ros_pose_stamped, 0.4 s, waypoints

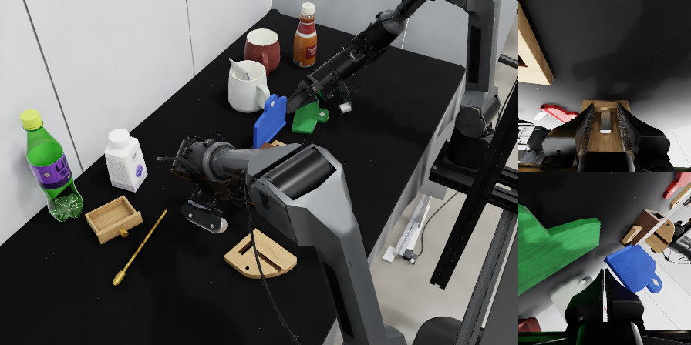R 376 -200 52, 52 69 -50, -35 70 62, 0. L 360 63 29, -1 -51 -86, 100 -4 1, 36. Camera -2 635 787, 33 -61 -72, -88 -48 0
right_pose: {position: {x: 0.3762, y: -0.2000, z: 0.0523}, orientation: {x: -0.059, y: 0.863, z: 0.380, w: 0.327}}
right_gripper: {position: 0.0000}
left_pose: {position: {x: 0.3601, y: 0.0631, z: 0.0294}, orientation: {x: 0.698, y: 0.665, z: -0.188, w: 0.188}}
left_gripper: {position: 0.0360}

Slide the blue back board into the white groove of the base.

right_pose: {position: {x: 0.3783, y: -0.1833, z: 0.0529}, orientation: {x: -0.055, y: 0.864, z: 0.377, w: 0.330}}
left_pose: {position: {x: 0.3604, y: 0.0628, z: 0.0295}, orientation: {x: 0.695, y: 0.668, z: -0.188, w: 0.188}}
left_gripper: {position: 0.0000}
